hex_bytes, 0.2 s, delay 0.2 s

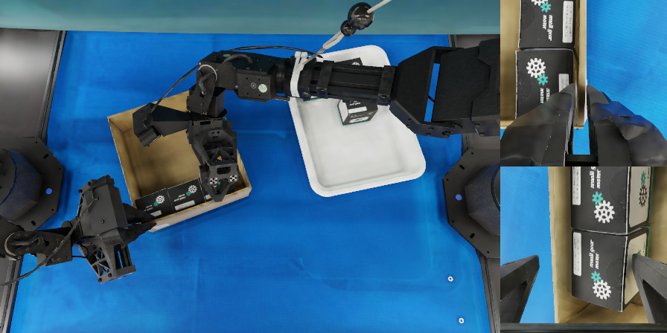R -69 610 152, -8 81 -58, -29 54 79, 69. L -176 609 81, 61 76 22, 32 1 -95, 6. Camera 687, -1 96 28, 100 1 0

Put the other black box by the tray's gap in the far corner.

8437FF7497FE85F807001800800800800800800F97
